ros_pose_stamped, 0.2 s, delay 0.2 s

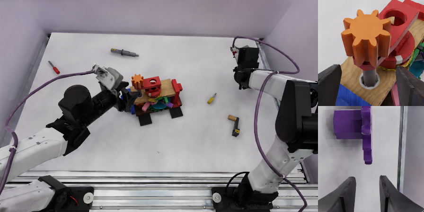R 451 -432 63, 52 -57 -63, 1 -74 68, 22. L 331 79 184, 74 -67 -11, -67 -74 2, 52. Camera -2 3 704, 46 -3 -89, 0 -100 3
right_pose: {position: {x: 0.4509, y: -0.4320, z: 0.0629}, orientation: {x: 0.897, y: 0.102, z: 0.252, w: 0.348}}
right_gripper: {position: 0.0223}
left_pose: {position: {x: 0.3313, y: 0.0789, z: 0.1842}, orientation: {x: 0.697, y: -0.260, z: 0.621, w: 0.246}}
left_gripper: {position: 0.0516}

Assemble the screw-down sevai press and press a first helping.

right_pose: {position: {x: 0.4509, y: -0.4320, z: 0.0627}, orientation: {x: 0.897, y: 0.103, z: 0.251, w: 0.348}}
right_gripper: {position: 0.0222}
left_pose: {position: {x: 0.3255, y: 0.1194, z: 0.1943}, orientation: {x: 0.733, y: -0.190, z: 0.591, w: 0.278}}
left_gripper: {position: 0.0271}
